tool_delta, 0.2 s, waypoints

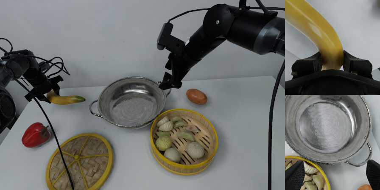R 52 317 399, -45 83 33, 32 -19 93, 76. L -417 467 484, -10 97 22, -69 9 -71, 36. Camera 542, -5 70 71, 100 7 0

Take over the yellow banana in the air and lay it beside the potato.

R500500500500500500499 L526454436512500504464
